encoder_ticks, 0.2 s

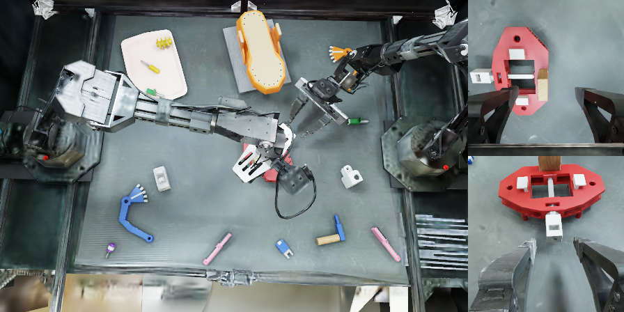R joints -44 12 48 -104 -64 34, 49 -139 50, -61 61 -50, 71 71 -1, 42. L joints -6 33 -26 0 80 38, -53 -40 96, 0 -2 -100, -71 71 -1, 69. Camera -284 22 937, 28 0 -96, 2 -100 1
1551,2182,2594,864,1324,2435,42,1975,2424,1750,2049,2958,2476,69

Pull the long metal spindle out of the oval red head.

1551,2182,2594,864,1324,2435,42,1976,2438,1770,2053,2943,2476,69
